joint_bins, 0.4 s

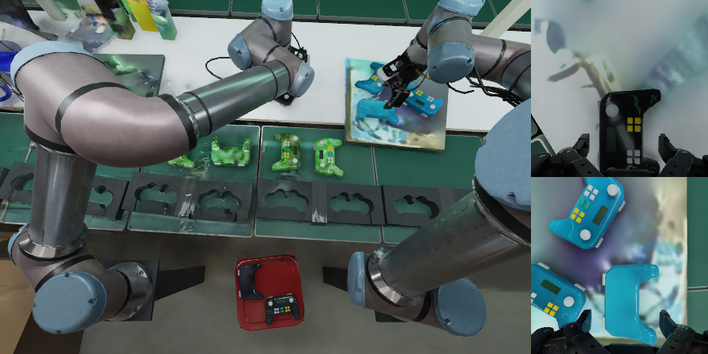R joints 76 -71 100 -119 -88 -95, 595 -400 119, 1 4 -100, -99 14 0, 88. L joints 47 -42 63 -116 -90 81, 680 -49 61, 5 -7 -100, 84 -54 8, 88. Camera 85 0 757, 33 0 -94, 0 -100 0

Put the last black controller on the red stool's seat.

128 128 128 128 128 128 254 128 132 130 122 128 128 255
